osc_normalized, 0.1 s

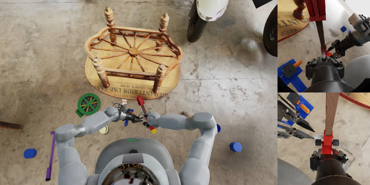R 321 -139 15, 0 0 -100, 50 -87 0, 44. L 356 -57 72, -5 -73 -68, -75 -43 51, 25. Camera 149 -5 1426, 31 -3 -95, -1 -100 2

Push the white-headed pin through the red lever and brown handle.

[0.012, -0.016, 0.001, -0.006, -0.003, 0.022, 0.32, -0.006, 0.093, 0.031, 0.023, -0.052, -0.070, -0.07]
